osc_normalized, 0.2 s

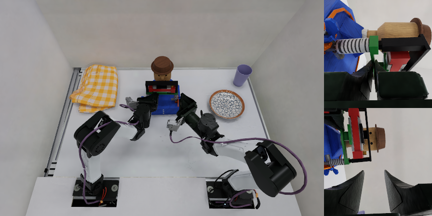R 350 -85 228, 76 65 5, -2 -6 100, 41. L 438 36 146, 99 -9 -7, 7 -2 100, 5. Camera -139 -17 935, 53 2 -85, 1 -100 -2

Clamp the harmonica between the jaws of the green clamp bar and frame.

[-0.032, -0.027, 0.009, 0.010, -0.004, 0.006, 0.14, -0.002, 0.000, 0.000, 0.000, 0.000, 0.000, 0.96]
